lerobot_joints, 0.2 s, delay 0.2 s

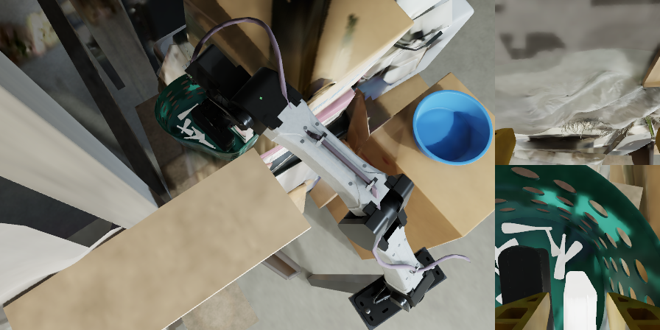R joints 18 128 139 -76 8 6, 498 -173 92, 44 0 -90, 16 -98 8, 38. L joints 41 40 65 -65 33 25, 192 362 191, 84 2 -54, 3 -100 0, 94. Camera 204 -45 859, 21 -13 -97, -53 -85 0
{"right_j1.pos": 17.9, "right_j2.pos": 128.5, "right_j3.pos": 139.1, "right_j4.pos": -75.6, "right_j5.pos": 8.2, "right_j6.pos": 5.9, "right_grip.pos": 40, "left_j1.pos": 41.5, "left_j2.pos": 39.9, "left_j3.pos": 65.3, "left_j4.pos": -65.4, "left_j5.pos": 33.2, "left_j6.pos": 24.9, "left_grip.pos": 100}

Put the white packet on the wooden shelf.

{"right_j1.pos": 17.8, "right_j2.pos": 128.5, "right_j3.pos": 138.4, "right_j4.pos": -75.3, "right_j5.pos": 8.3, "right_j6.pos": 5.7, "right_grip.pos": 34, "left_j1.pos": 41.5, "left_j2.pos": 39.9, "left_j3.pos": 65.3, "left_j4.pos": -65.4, "left_j5.pos": 33.2, "left_j6.pos": 24.9, "left_grip.pos": 100}
